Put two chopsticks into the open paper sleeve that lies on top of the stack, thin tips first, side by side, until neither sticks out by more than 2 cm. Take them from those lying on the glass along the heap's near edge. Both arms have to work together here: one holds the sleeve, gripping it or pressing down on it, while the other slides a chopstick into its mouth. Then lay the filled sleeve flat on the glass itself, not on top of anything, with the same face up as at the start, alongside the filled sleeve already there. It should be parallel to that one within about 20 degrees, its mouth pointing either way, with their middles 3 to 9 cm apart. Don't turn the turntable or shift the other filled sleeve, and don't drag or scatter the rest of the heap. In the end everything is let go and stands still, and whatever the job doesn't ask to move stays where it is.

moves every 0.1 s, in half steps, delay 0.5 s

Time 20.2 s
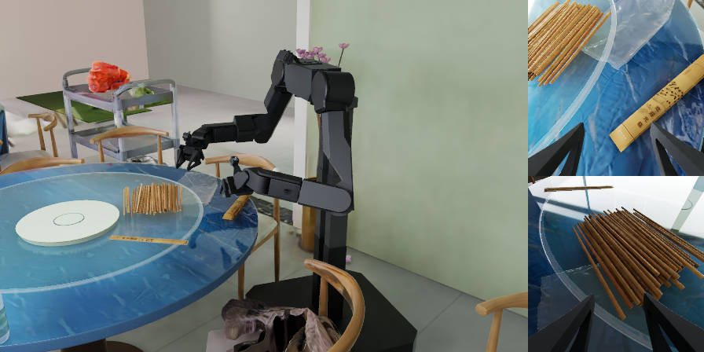C520 R410678745468550419406496534046e489646821 L460682689452562561584513552064e549662624

R495508511508476496495 L511508558492538491500
R491506510508476496492 L509508557492536493494
R493506510507476498495 L511508560492536493500
R492508506505480497493e444450493 L515506561492536491494
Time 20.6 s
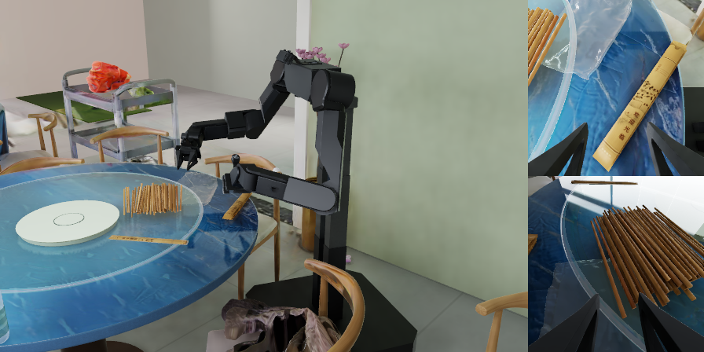C520 R410679745485553416401497516035e480641820 L463684700472568568595511528056e537661624

R495514503506480495500e445442495 L511508558490536493500
R500538513511486497500 L511512552490536493494
R496542507 L510518547490538493500
R504542501 L504530526494522494500
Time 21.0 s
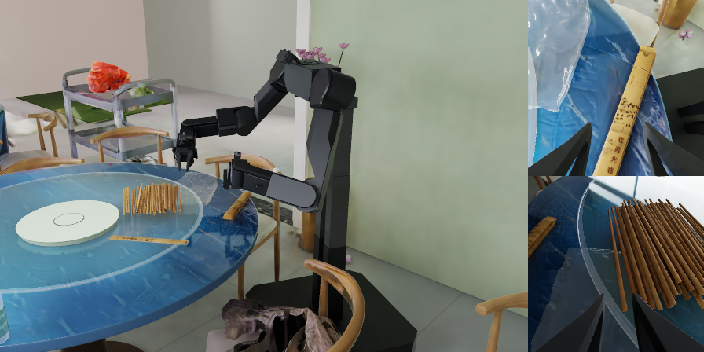C520 R410681748502556417400498497024e470636818 L467686712494573569600507501049e522659628

R507532498e487486496 L496536511497506497500
R507520492e487486496 L500536500
R506510495 L506530500e501498498
R496504501 L508522507e494494498
